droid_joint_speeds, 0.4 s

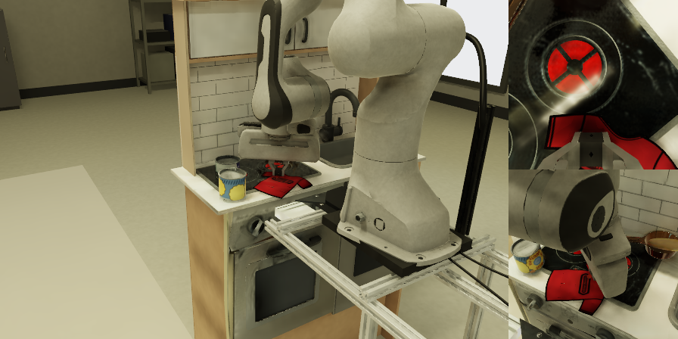R joints 1 28 -2 -160 -6 188 89, 344 -1 14, 1 0 -100, -63 -78 -1, 0. Camera -546 590 463, 80 -47 -38, -50 -86 0

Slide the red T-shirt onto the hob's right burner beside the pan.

[-0.18, 0.05, 0.01, 0.25, 0.01, -0.18, 0.00, 1.00]
